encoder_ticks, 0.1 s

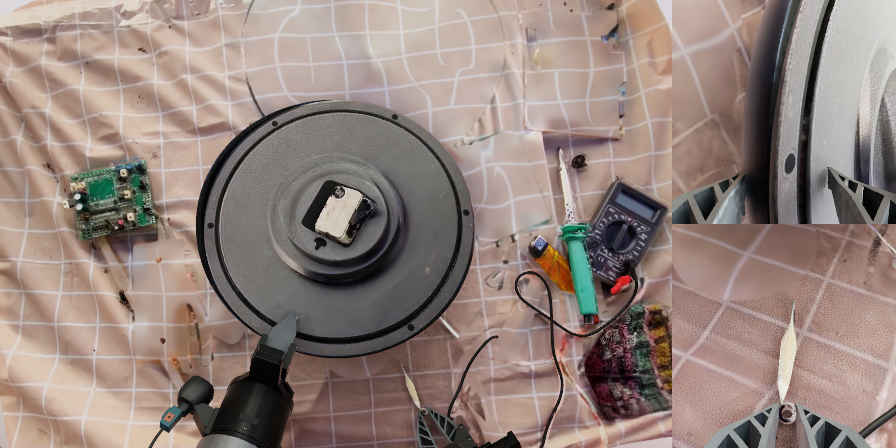R joints -104 -67 35 -55 24 -14 -14, 164 -102 12, 57 29 -77, 47 -88 1, 7. L joints 114 -89 -73 -68 -84 -1 -1, 265 50 75, 68 -25 -69, 66 -21 72, 38. Camera 302 -5 741, 13 1 -99, 0 -100 -1
868,1282,2441,1417,2326,1894,1890,7,3345,1035,1217,1272,1087,2038,2032,38

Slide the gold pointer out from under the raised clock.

868,1282,2441,1416,2326,1894,1890,24,3345,1035,1217,1272,1087,2038,2032,10
